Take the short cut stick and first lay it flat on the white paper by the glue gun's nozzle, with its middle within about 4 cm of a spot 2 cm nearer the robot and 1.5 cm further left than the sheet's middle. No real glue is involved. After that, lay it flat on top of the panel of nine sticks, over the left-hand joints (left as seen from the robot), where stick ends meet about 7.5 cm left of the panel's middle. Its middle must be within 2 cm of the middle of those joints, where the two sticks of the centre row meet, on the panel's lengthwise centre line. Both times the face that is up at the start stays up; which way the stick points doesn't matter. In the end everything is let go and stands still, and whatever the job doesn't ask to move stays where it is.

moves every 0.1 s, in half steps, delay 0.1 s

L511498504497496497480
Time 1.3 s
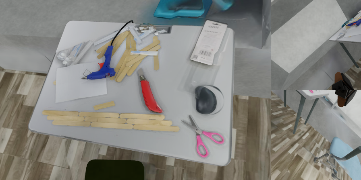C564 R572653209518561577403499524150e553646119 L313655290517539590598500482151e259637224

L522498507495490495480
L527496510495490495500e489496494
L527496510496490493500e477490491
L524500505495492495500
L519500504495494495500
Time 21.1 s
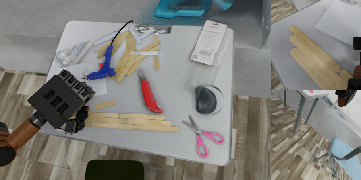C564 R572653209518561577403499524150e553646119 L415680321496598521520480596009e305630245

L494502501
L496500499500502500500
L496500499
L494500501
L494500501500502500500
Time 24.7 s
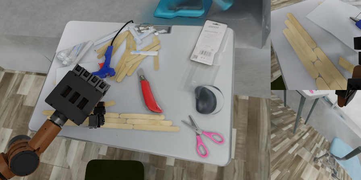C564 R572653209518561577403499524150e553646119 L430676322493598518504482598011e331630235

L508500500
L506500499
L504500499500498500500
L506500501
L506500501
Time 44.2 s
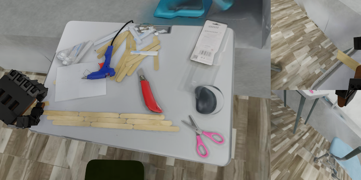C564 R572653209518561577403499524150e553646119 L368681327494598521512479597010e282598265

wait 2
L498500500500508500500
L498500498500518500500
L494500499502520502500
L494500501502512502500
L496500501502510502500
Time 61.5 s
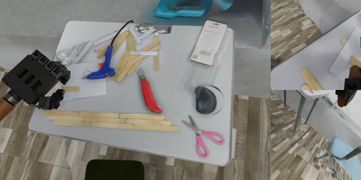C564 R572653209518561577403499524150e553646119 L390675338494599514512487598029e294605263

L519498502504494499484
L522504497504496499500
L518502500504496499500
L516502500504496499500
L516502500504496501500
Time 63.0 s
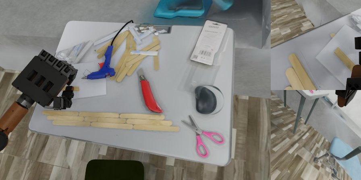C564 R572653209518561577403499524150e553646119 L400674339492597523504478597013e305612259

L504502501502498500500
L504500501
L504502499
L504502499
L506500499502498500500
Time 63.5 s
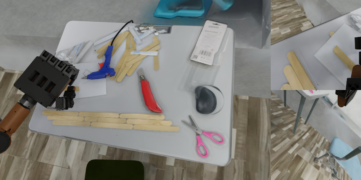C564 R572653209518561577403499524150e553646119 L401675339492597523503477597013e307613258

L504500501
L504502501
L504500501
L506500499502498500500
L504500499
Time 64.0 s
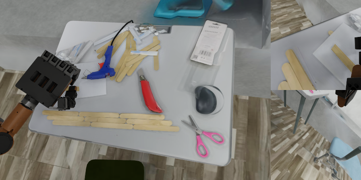C564 R572653209518561577403499524150e553646119 L402675339492597524502476597013e308614257

hold
hold
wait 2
L502504500
L504506499
L504506501
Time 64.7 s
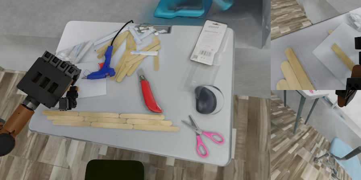C564 R572653209518561577403499524150e553646119 L403675339492597525501475597013e310615257

L504504501
L504504499
L504504499
L502504500
L502504500
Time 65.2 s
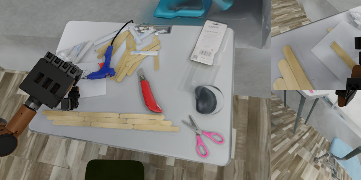C564 R572653209518561577403499524150e553646119 L404676339492597525501475597013e312615256

L500504500
L500504500
L500504500
L500504500
L500504500
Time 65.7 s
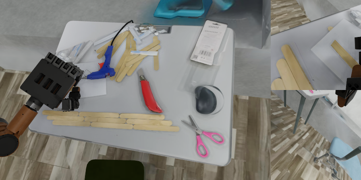C564 R572653209518561577403499524150e553646119 L404678339492597525501475597013e312615256

L500506500
L500506500
L500504500
hold
hold
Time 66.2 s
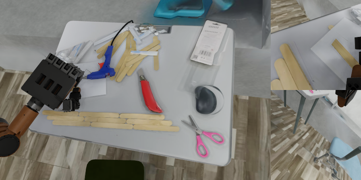C564 R572653209518561577403499524150e553646119 L404679339492597525501475597013e313615255

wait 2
L494500499500498502500
L485502497
L485502497500498498500
L485502499
L485502499500498500500
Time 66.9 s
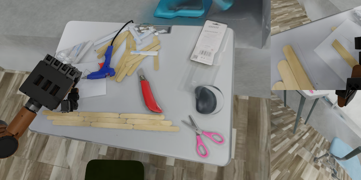C564 R572653209518561577403499524150e553646119 L402679339491596525500475597013e311616255

L487500499
L489500498500498500500
L490502500
L492502500
L492500500500498500500
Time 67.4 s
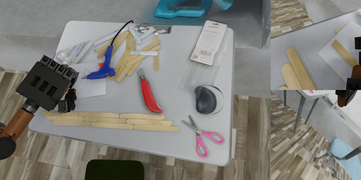C564 R572653209518561577403499524150e553646119 L399679339491596525498475597013e308617255

L492500500
L494502499
L494502499
L494500499
L494500499
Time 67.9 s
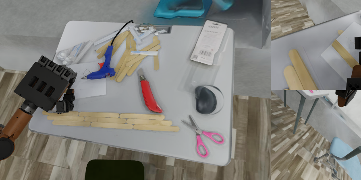C564 R572653209518561577403499524150e553646119 L397679338491596525498475597013e307617255

L494500499500498500500
L494500499
L496502499
L496502499
L494500499
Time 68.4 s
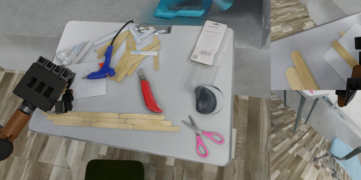C564 R572653209518561577403499524150e553646119 L396679338491596525497475597013e305617255

L494500501
L494500501500498500500
L496500499
hold
hold
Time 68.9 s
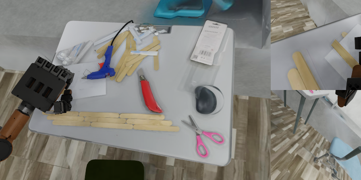C564 R572653209518561577403499524150e553646119 L395679338491596525496475597013e304618255

hold
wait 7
L492500500
L487500499
L487502499
L487502499
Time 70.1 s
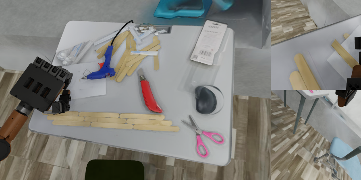C564 R572653209518561577403499524150e553646119 L393679338491596525496475597013e303617256

L489500498498502502500
L491500498
L494500499
L494500499
L492500500
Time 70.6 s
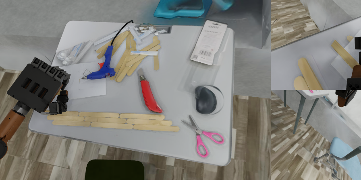C564 R572653209518561577403499524150e553646119 L390679338490596524497475597013e300617256

L492500500
L494500499
L496500499
L496500499
L496502499
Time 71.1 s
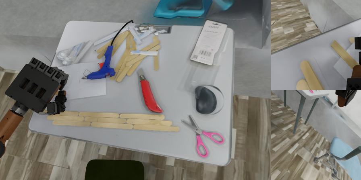C564 R572653209518561577403499524150e553646119 L389679337490596524497475597013e298617256

L496502499
L496500499
L496500499
L496500499500502500500
L496500499
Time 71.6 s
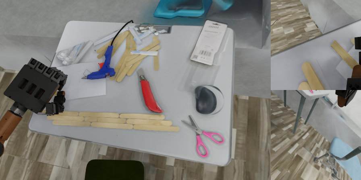C564 R572653209518561577403499524150e553646119 L388679337490597524497475597013e297616257

L494500499
L496500499
L496500501
hold
hold
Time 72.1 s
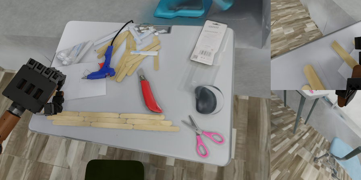C564 R572653209518561577403499524150e553646119 L386679337490596524498475597013e296616257

hold
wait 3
L500492500
L500482500
L488486501
L476496501
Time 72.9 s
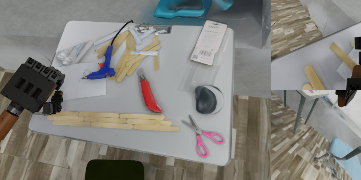C564 R572653209518561577403499524150e553646119 L386677337490596524498475597013e294615257

L471500500
L473498500
L476500501
L480500502
L482502502
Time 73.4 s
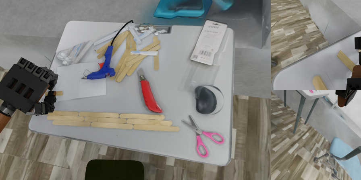C564 R572653209518561577403499524150e553646119 L380676337490597524498475597013e288613258

L482502500
L484504500
L486504501
L486502501
L488502501e487506495
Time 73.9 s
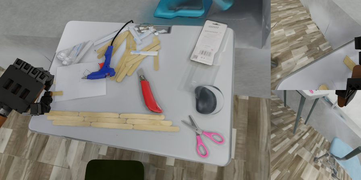C564 R572653209518561577403499524150e553646119 L376677337490597524498475597013e285612258

L488502501e489506494
L488502501
L492502502
L492502502
L492502500
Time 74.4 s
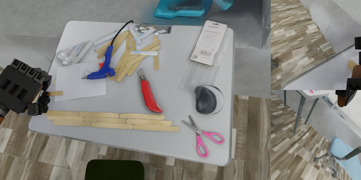C564 R572653209518561577403499524150e553646119 L373677337490597524498475597013e283613258

L494502499
L494502501
L494500501
L494500499
hold
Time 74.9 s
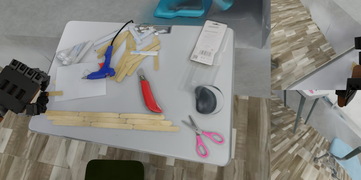C564 R572653209518561577403499524150e553646119 L371678337490596524498475597013e282612258

L500504500
L500504500
L500504500
L500506500
L500506500
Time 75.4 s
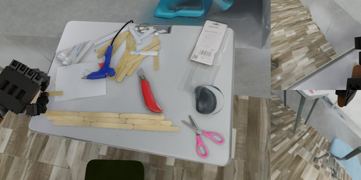C564 R572653209518561577403499524150e553646119 L371679337490596524498475597013e282612257

L500504500
L500504500
L500506500
hold
hold
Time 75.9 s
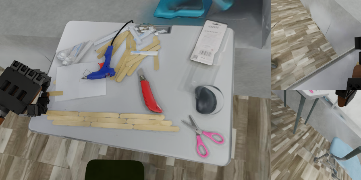C564 R572653209518561577403499524150e553646119 L371680338490596524498475597013e282613257

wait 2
L496500499500502500500
L489500498
L487500499500502500500
L489500498500504500500
L489500498
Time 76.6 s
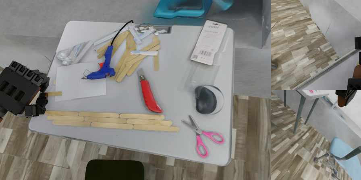C564 R572653209518561577403499524150e553646119 L369680337491597524499475597013e281612257

L490500500
L492502500500502500500
L494502499
L494500499
L494500499500502500500
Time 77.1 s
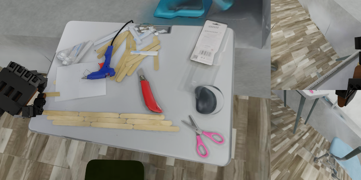C564 R572653209518561577403499524150e553646119 L367680337491597525501475597013e279610258

L494500499
L494500499
L496500499500502500500
L496500499
L494500501
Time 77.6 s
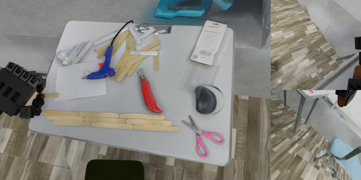C564 R572653209518561577403499524150e553646119 L366680336492597525503475597013e277609258

L494500499
L494500499500502500500
L496502499
L494500501
L496500501
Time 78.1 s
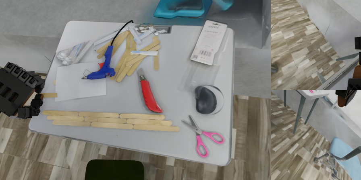C564 R572653209518561577403499524150e553646119 L365680336492597525504475597013e276609258

hold
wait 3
L500492500
L500482500
L508486498
L518494498
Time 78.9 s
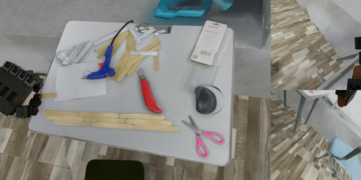C564 R572653209518561577403499524150e553646119 L364678336492597525504475597013e275608258

L520496498
L518496498
L518496498
L510496498
L508500498
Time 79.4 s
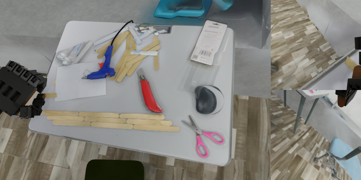C564 R572653209518561577403499524150e553646119 L369677336492597525504475597013e278609258

L510502500
L512502499
L512500497
L510500498
L508502500
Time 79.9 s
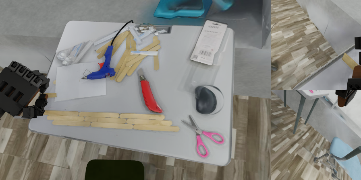C564 R572653209518561577403499524150e553646119 L371677335492597525504475597013e279610258

L508502500
L508500498
L506500499
L506500501
L506500501
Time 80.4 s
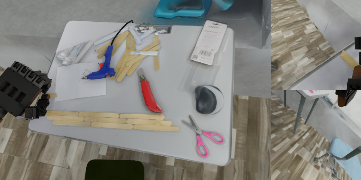C564 R572653209518561577403499524150e553646119 L373678335492597525504475597013e281611258

L506500499
L504502499
L500504500
L500504500
L500504500
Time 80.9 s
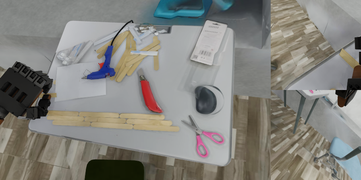C564 R572653209518561577403499524150e553646119 L374679335492597525504475597013e282611258

L500504500
L500504500
L502504500
L502504500
hold
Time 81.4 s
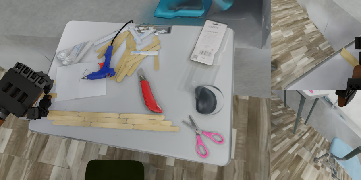C564 R572653209518561577403499524150e553646119 L374680335492597525504475597013e282612258

hold
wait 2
L496500501
L494500501
L494500501
L496500501
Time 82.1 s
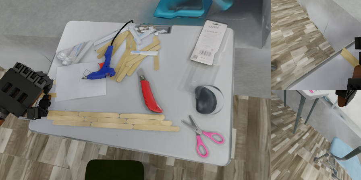C564 R572653209518561577403499524150e553646119 L373680335492597525504475597013e282612258

L496500501
L494500499
L494500499
L496500501
L496500501
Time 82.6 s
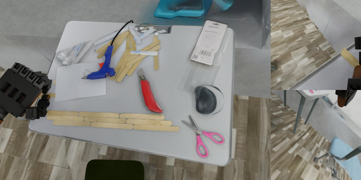C564 R572653209518561577403499524150e553646119 L372680335492597525504475597013e281611258

L494500501
L494500501
L496500501
L496500499
hold
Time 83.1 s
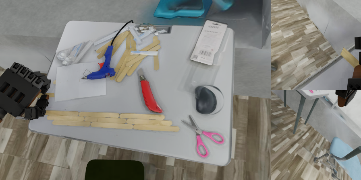C564 R572653209518561577403499524150e553646119 L371680335492597525504475597013e280611258

hold
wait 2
L488500503
L478500503
L474500502
L480500500
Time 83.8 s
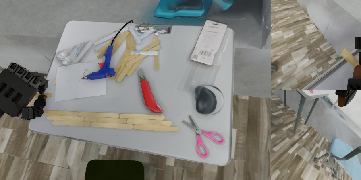C564 R572653209518561577403499524150e553646119 L368680335492597525504475597013e278610258

L492500502
L498498500
L500492500
L500488500
L500486500
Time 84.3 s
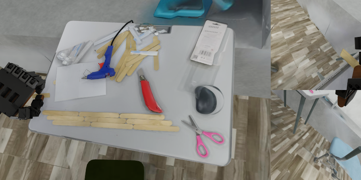C564 R572653209518561577403499524150e553646119 L366679336492597525504475597013e276608258

L500486500
L494490499499502496511
L489494498496504493511
L486498501494502493500
L488498503497500495500
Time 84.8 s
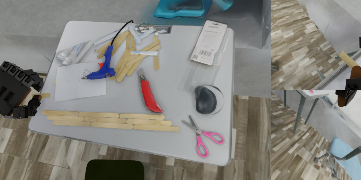C564 R572653209518561577403499524150e553646119 L364676335496597523504478597025e274606259

L490498500497500495511
L491500498497502495511
L492500500497502497500
L492500500497500497500
L492500500497500497500
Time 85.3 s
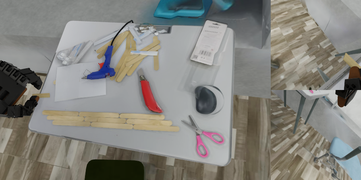C564 R572653209518561577403499524150e553646119 L362676335501598519504481598036e271604259

L494502499497502497500
L494500501
L494500501500500498511
L496500499497500497511e492506493
L496500499
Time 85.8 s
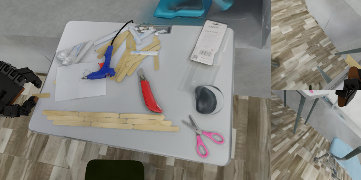C564 R572653209518561577403499524150e553646119 L361677335504598517504483598046e270603258

L494500501500500498500
L496500499499500496500
L496500499
L496500499498500498500
L496500499497502497500
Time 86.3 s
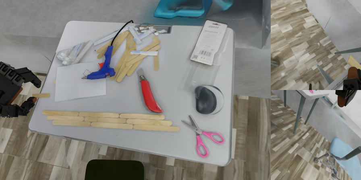C564 R572653209518561577403499524150e553646119 L359677335507599516504484599047e269604258

L494500501
L494500501500500498500
L496500499
hold
hold
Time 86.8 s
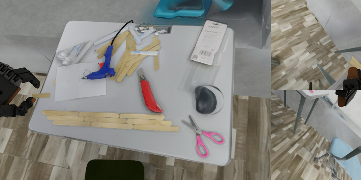C564 R572653209518561577403499524150e553646119 L358677334509599515504485599047e268603258

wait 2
L502504500498500498493
L502508500498502498493
L500508500
L500506500
L502506500
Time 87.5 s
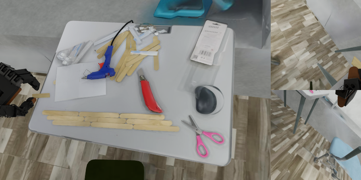C564 R572653209518561577403499524150e553646119 L358678334510599514505486599040e268604258

L500508500
L500506500
L500504500
L500504500
L500506500
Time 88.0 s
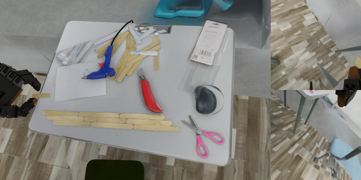C564 R572653209518561577403499524150e553646119 L358680334510599513505486599040e269605257

L500506500
L500500500
hold
L500490500
L500490500
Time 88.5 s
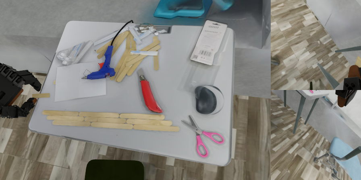C564 R572653209518561577403499524150e553646119 L358680334510599514505486599040e269605257

hold
hold
hold
L496500501
L494500501
L495500503500502500500
